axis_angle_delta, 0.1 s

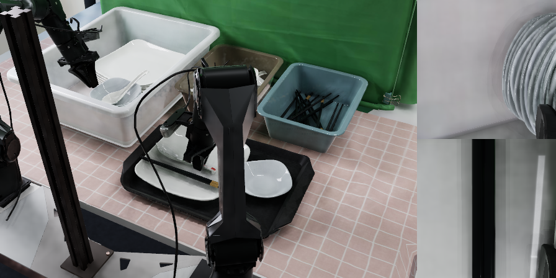R 264 -75 29, -3 12 -99, 100 3 -3, 12. L 321 285 128, 13 -38 -92, -3 -93 38, 10. Camera -494 -523 802, 69 38 -62, 48 -88 -1

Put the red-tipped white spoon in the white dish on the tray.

right position: -0.5 -1.9 3.9; rotation: 0.00 0.00 -1.00 12.9; gripper: 0.0
left position: 0.0 0.0 0.0; gripper: 1.0
